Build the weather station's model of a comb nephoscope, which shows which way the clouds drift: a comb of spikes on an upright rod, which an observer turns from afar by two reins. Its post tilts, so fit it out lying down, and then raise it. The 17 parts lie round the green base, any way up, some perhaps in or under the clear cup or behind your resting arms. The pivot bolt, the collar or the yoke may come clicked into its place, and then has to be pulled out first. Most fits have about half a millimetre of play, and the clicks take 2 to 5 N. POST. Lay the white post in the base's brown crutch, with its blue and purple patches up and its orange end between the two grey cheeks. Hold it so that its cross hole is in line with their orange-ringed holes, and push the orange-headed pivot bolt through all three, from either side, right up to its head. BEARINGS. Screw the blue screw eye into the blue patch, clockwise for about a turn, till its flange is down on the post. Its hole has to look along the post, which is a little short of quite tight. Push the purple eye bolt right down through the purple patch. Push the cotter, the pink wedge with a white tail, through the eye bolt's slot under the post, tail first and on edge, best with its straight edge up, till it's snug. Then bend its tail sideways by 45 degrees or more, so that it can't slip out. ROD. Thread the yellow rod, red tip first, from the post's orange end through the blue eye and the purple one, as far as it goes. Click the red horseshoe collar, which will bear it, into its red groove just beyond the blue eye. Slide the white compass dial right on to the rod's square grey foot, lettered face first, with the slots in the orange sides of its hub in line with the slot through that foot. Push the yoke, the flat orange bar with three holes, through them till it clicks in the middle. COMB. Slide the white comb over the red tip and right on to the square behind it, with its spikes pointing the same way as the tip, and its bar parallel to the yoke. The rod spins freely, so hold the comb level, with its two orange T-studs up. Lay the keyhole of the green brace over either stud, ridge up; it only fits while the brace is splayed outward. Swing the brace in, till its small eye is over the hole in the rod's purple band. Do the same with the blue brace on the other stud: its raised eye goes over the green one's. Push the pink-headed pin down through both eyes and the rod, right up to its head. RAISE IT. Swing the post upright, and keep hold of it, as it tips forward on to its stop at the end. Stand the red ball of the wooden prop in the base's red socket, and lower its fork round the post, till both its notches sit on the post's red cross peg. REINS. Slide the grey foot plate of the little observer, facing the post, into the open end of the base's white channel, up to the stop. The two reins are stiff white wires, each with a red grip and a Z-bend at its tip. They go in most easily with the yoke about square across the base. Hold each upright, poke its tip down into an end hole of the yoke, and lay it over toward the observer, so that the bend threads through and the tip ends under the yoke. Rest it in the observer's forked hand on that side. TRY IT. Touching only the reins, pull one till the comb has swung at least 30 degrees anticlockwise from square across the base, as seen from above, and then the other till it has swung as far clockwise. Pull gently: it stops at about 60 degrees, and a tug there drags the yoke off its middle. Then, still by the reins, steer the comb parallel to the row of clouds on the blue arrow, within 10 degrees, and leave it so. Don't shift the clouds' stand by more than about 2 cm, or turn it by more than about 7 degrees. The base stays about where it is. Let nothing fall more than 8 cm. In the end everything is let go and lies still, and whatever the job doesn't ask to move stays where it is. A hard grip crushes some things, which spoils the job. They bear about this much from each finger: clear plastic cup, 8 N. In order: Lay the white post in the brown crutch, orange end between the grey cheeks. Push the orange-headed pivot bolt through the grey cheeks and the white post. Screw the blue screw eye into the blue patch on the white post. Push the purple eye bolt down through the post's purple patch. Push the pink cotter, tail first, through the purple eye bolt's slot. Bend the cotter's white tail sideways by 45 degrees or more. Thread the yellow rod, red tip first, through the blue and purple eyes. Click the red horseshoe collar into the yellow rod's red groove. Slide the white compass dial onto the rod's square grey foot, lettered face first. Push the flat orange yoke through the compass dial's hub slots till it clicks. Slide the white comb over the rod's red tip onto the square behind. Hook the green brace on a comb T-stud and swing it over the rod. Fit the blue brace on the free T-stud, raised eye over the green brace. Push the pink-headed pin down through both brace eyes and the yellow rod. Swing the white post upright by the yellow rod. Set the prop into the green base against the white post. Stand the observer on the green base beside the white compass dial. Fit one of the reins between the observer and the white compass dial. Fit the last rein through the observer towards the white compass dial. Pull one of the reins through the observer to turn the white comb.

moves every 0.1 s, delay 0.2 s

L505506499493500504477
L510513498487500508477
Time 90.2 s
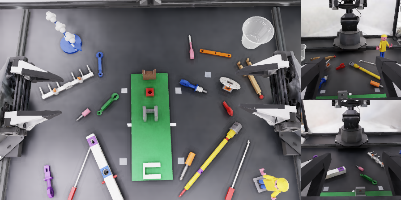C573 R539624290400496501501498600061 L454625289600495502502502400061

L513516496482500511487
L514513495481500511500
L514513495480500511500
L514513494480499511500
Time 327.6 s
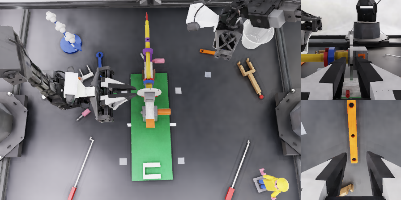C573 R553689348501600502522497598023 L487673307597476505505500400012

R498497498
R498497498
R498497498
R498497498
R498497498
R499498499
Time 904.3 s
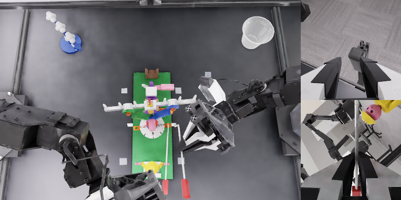C573 R513649264420535452555576465002 L494623226545547424412511455023

L518515531522499493500
L518513532521499493500
L517510531520499493500
L515508528517499494500
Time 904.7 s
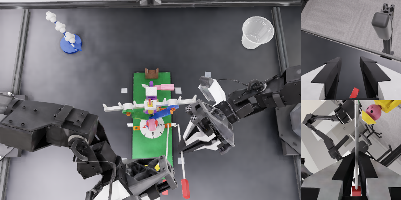C573 R513649264420535452555576465002 L499629236549562438413530462023

L513505523514499495500
L508502514509499497500
L506500511507499497500
L506500511506499497500
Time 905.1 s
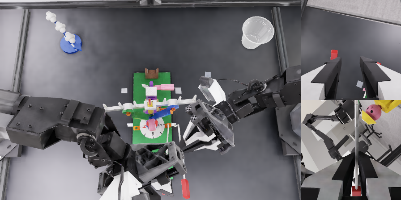C573 R513649264420535452555576465002 L504632245552570452415542469023

L506499511506499497500
L506498510505499497500
L505499510505499498500
L505498509504499498500
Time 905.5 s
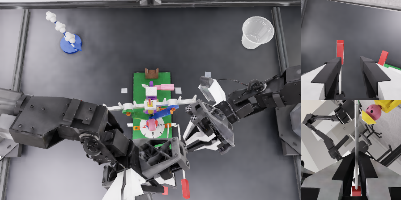C573 R513649264420535452555576465002 L506633249554573457416546472023

L505499509504499498500
L505499508504499497500
L504498505503499497500
L503497502
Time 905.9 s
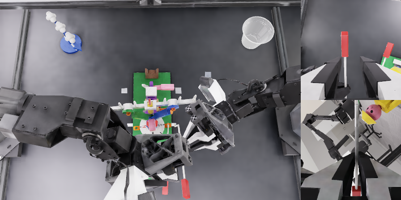C573 R513649264420535452555576465002 L507633252555574462416548475023

L502496501
L502496500
L501496500
L501496499
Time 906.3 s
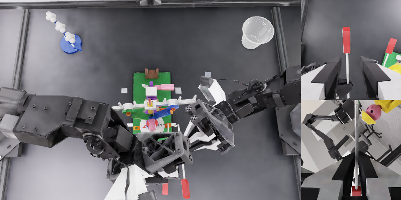C573 R513649264420535452555576465002 L507634253555575463417550476023

L501496499
L499497499
L500498500
L499498500
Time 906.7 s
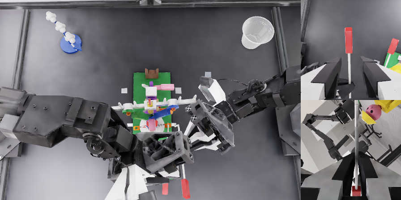C573 R513649264420535452555576465002 L508633253556574464417551476023

hold
hold
hold
hold
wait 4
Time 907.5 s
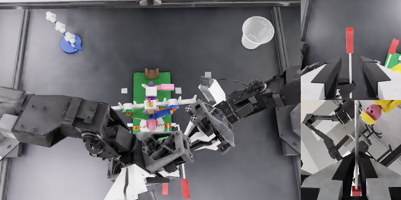C573 R513649264420535452555576465002 L508633253557574464418551475023

hold
L505508497
L509513494499500501500
L510516494
L510518493
L510515493
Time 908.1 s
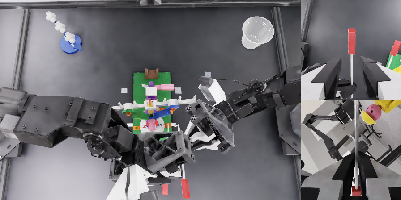C573 R513649264420535452555576465002 L509634253557573463418551474023

L509513492
L507510492
L507509492
L507508491
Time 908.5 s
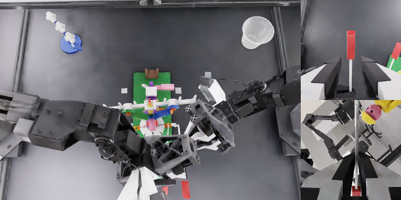C573 R513649264420535452555576465002 L511638252557574464418550473023

L507509492
L506508493
L506508493
L505505493
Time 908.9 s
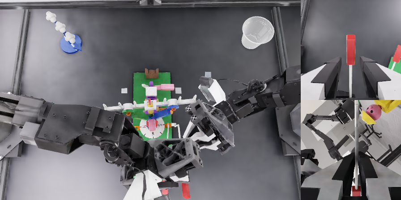C573 R513649264420535452555576465002 L513640251557574464418550474023

L504504494
L503503495
L503504495
L502503496500501500477
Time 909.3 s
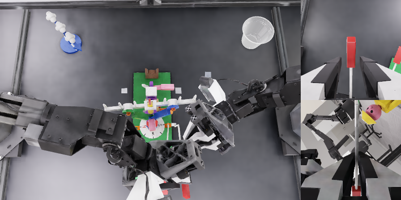C573 R513649264420535452555576465002 L514641251557574463418550474023

L501501498500500500477
L500500499500500500489
L500499499500500500492
L501500500500500500492
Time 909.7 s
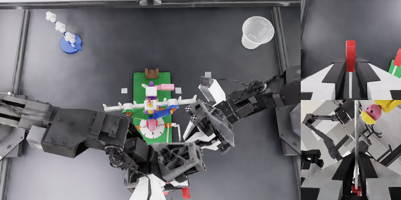C573 R513649264420535452555576465002 L514641250556574463417550474009

L500500500500500500492
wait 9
R500499500500500500514
R500500500500500500505
hold
hold
hold
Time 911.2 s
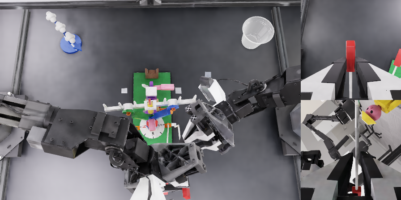C573 R513649264420536452555576465006 L514641249556574463417550474009

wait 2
R500500499500500500508
R500500500500500500508
R500500500500500500505
hold
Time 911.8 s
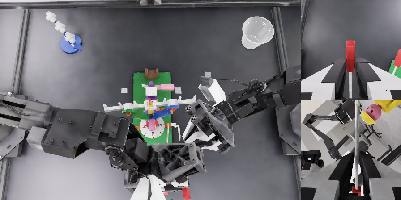C573 R513649264420535452555576465009 L514641249556574463417550474009

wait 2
R504498502
R509497505
R514495508
R516497509
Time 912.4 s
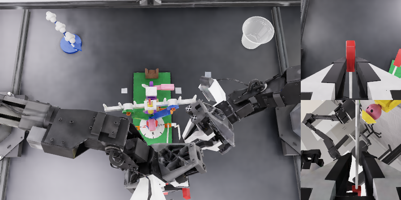C573 R513649264420535452555576466011 L514641249556574463417550474009

R513498507
R511499506
R510500505
R509500505
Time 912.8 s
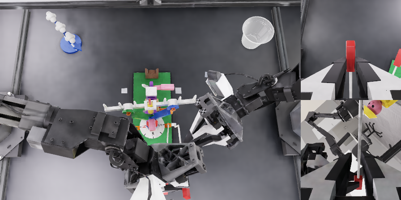C573 R517646266420535452554577465011 L514641249556574463417550474009

R509500504
R509501504
R509500504
R507502504
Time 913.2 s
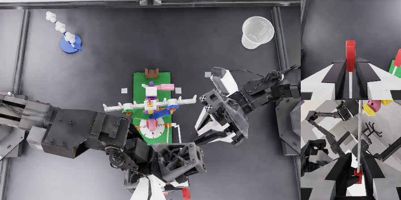C573 R520645268420535452554577465011 L514641249556574463417550474009

R505503502
R503504501
R502504500
R502504500
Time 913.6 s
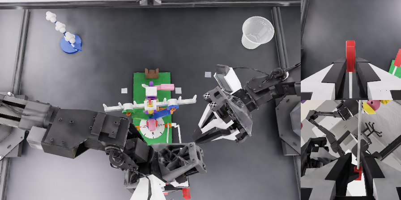C573 R521644269420535452554577466011 L514641249556574463417550474009

R502504500
R501502501
R501501501
hold
hold
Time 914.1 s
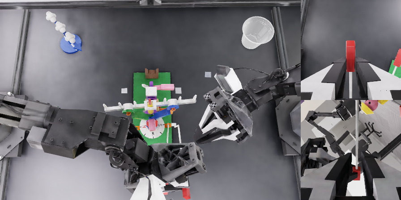C573 R522645269420535452554576465011 L514641249556574463417550474009

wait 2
L500486500
L499471500
L496458496494497495492
L490452491489495490492
L486455490485494487492
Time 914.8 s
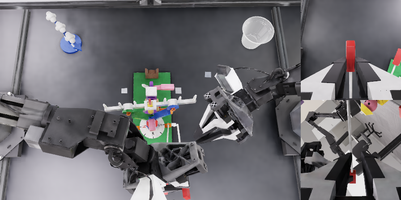C573 R522645269420535452555576465011 L514638249556574463417549473009

L483463490484493487492
L481470494483491488492
L480473497483490489492
L479475501483490489492
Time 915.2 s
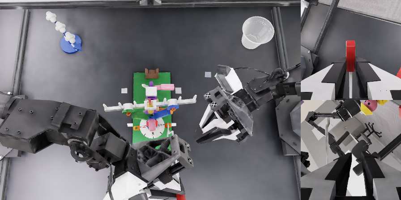C573 R522645269420535452555576465011 L509624246569558457428555458009

L480478505483489490492
L479481510483488490492
L478484512484488491492
L477487516485487491492
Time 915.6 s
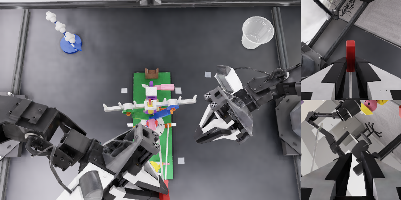C573 R522645269420535452555576465011 L501615247581539457442553438009

L476491518485487492492
L475495523485486493492
L475498526485485493492
L475502529486485493492
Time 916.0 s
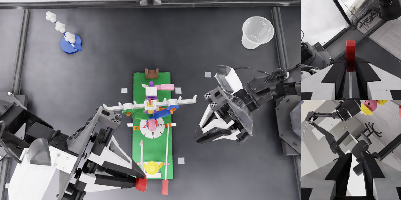C573 R522645269420535452555576465011 L492609253591520465459544420009

L475506529487485494492
L484507520493490496492
L484511520494490498492
L482514524493489498492
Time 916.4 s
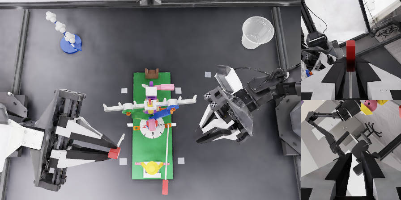C573 R522645269420535452555576465011 L482608263598506480479531407009

L484513522493490498492
L485518522494490498492
L485525524494489499492
L485526524495489499492
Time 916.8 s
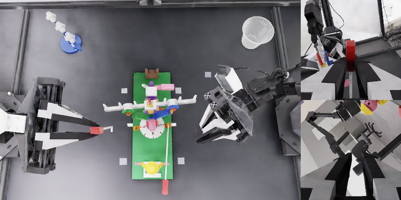C573 R522645269420535452555576465011 L475610271600500493493522403009

L494533517497491500492
L503542510500494500492
L507544505502497501492
L515544500504499502492
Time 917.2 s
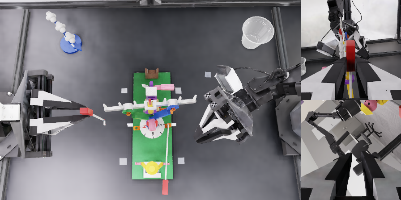C573 R522645269420535452555576465011 L470617279600496506506512401009

L521543498504500502492
L519535499504500502492
L522524501504500502492
L525515502504500502492
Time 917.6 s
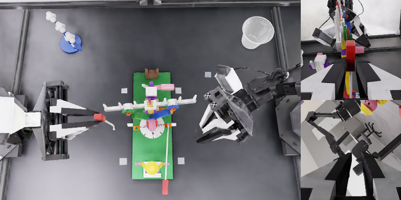C573 R522645269420535452555576465011 L474630279600496507507510401009

L526510503504500502492
L524506502503500501492
L521506502
L516508502
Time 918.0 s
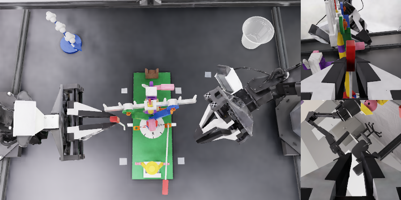C573 R522645269420535452555576465011 L480634279600497507507512401009

L513509502
L511511503
L510511503
L509511503
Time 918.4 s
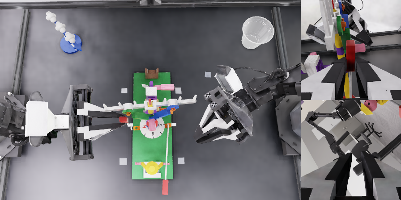C573 R522645269420535452555576465011 L484636279600497506507512401009

L508510503
L507508502
L506506503
L506505502
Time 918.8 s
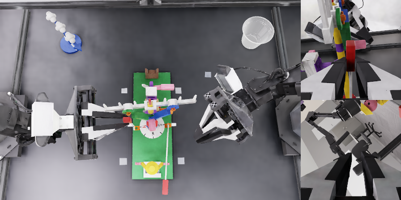C573 R522645269420535452555576465011 L485638279600497506507513401009

L505505502
L505504502
L505504502
L504503502
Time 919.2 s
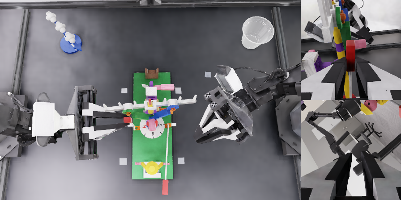C573 R522645269420535452555576465011 L486638280600497506507513401009

L502502501
hold
hold
hold
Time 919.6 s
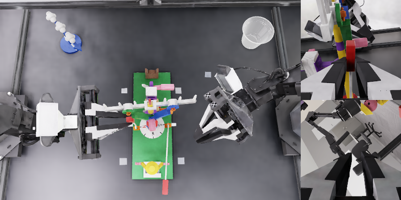C573 R522645269420535452555576465011 L487639280600497507507514401009

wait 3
L501501500
L501502500500498501492
hold
hold
L500500496
L500499495
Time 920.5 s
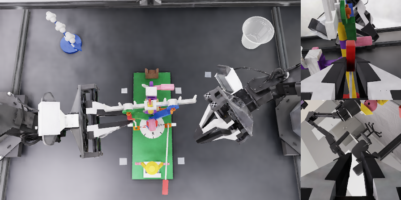C573 R522645269420535452555576465011 L487640281600498509510514401009

L500500496
L500500497
hold
hold
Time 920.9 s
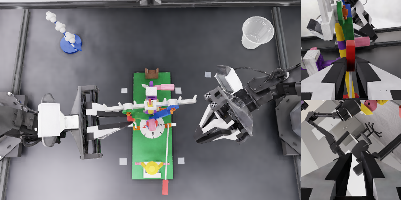C573 R522645269420535452555576465011 L487639281600498509509514401009

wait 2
L500501501
L500503501
L500505501
L500505502
L499506503
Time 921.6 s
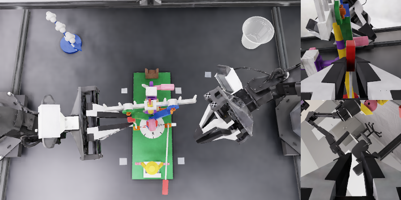C573 R522645269420535452555576465011 L487640280600498509509515401009

L499508503
L498509503
L498509504
L498508504
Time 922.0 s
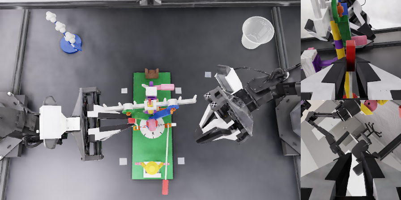C573 R522645269420535452555576465011 L488641280600497508508515401009

L498507504
L497506504
L497506504
L497506504
